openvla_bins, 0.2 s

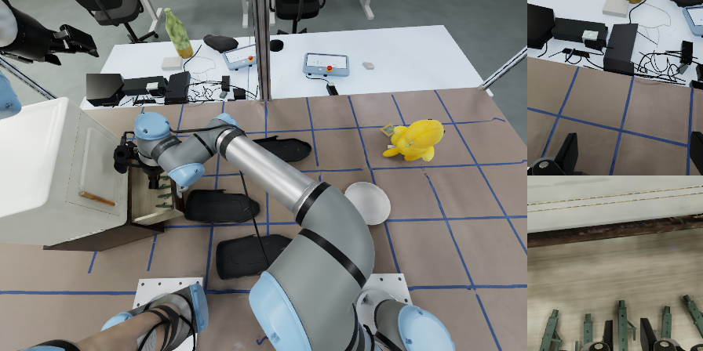R -403 20 683, -43 45 78, -19 -89 41, 24. L -458 -293 453, -13 -29 95, 97 -25 6, 88. Camera 798, -5 -41 -91

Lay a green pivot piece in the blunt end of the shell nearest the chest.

128 128 128 128 128 128 70 128 128 128 128 128 128 255
